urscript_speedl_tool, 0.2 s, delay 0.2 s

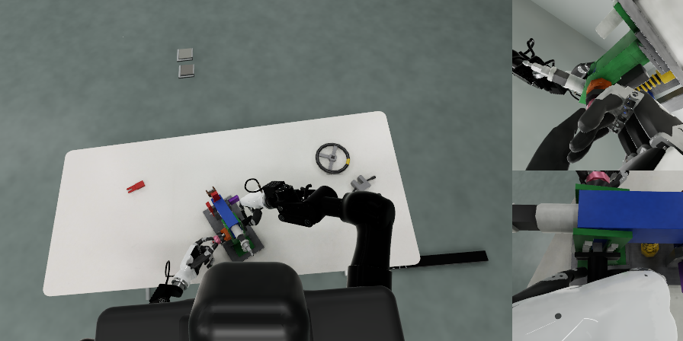R -47 1120 325, -37 77 -52, -51 30 81, 21, tips -36 125 220, -31 162 204, -40 120 159, -60 125 150, -80 130 142. L -149 1121 258, 70 -30 64, -31 69 66, 30, tips 36 121 223, 31 168 207, 41 123 159, 61 128 151, 82 135 145. Camera 1224, -1 91 41, 100 2 0

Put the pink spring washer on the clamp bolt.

speedl(in_tool([0.000, 0.000, 0.000, 0.00, 0.00, 0.00]), a=5) # right
rq_move(255) # right
set_thumb([0.000, 0.000, 0.000]) # right
set_index([0.000, 0.000, 0.000]) # right
set_middle([0.000, 0.000, 0.000]) # right
set_ring([0.000, 0.000, 0.000]) # right
set_little([0.000, 0.000, 0.000]) # right
speedl(in_tool([0.001, 0.001, 0.003, 0.00, 0.00, 0.00]), a=5) # left
rq_move(255) # left
set_thumb([0.000, 0.000, 0.000]) # left
set_index([0.000, 0.000, 0.000]) # left
set_middle([0.000, 0.000, 0.000]) # left
set_ring([0.000, 0.000, 0.000]) # left
set_little([0.000, 0.000, 0.000]) # left
